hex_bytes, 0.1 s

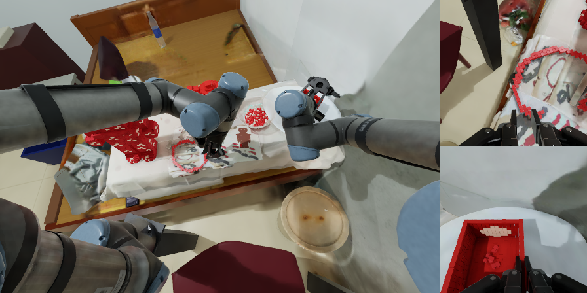R 286 590 456, 51 72 47, 64 5 -77, 7. L -132 589 287, -40 90 -17, -52 -8 85, 22. Camera 654, -12 88 47, 99 14 0

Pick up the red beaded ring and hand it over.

7F980180C800800800FFF82280C826855847764C19
